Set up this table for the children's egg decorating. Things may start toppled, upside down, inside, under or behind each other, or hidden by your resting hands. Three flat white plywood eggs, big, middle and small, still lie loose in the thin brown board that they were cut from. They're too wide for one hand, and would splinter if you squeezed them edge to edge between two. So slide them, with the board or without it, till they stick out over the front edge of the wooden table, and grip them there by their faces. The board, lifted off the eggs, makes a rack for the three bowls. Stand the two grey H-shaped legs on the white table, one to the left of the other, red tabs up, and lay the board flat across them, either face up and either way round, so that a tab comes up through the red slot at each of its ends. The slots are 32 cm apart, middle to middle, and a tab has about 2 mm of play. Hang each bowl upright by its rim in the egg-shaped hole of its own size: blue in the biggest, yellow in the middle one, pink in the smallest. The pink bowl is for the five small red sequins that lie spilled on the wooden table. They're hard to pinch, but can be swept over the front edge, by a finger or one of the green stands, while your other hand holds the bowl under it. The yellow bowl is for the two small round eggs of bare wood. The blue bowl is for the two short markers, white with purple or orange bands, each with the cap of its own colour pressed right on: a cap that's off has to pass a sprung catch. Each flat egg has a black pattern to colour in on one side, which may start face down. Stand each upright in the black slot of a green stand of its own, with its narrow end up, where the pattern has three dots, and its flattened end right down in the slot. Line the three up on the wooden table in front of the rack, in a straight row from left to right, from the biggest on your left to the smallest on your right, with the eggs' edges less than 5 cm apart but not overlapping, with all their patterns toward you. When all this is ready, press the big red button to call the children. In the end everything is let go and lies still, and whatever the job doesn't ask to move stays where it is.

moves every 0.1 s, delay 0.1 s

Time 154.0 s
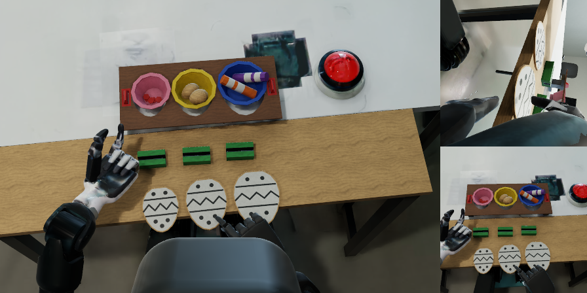C568 R497802328425542551465409523036e570791246 L443763361515418556543556570048e418788263

R487500507
R492499504
R495498501
R498499500501500500467
R498500499500500500467
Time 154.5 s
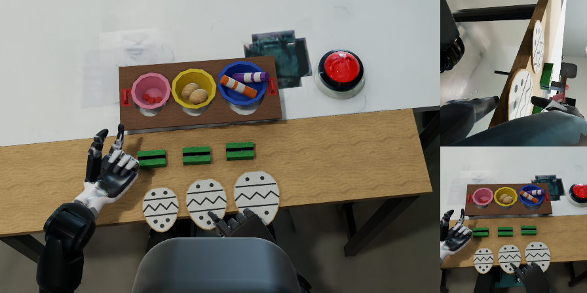C568 R494802330425541552466409523004e567792248 L443763361515418556543556570048e418788263

R498500499
hold
hold
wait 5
R502493499
R505486499
